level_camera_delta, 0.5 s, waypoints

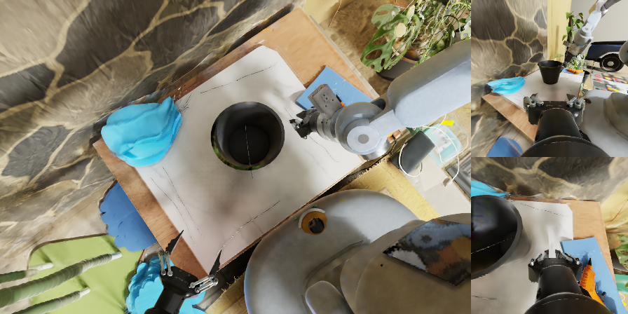R 150 994 265, -28 91 30, 75 1 66, 21. L -75 904 -36, 40 42 82, 90 0 -44, 93. Camera 1008, 0 99 16, 100 0 0

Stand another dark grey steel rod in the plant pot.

R500507499500500500501 L500500500500500500501
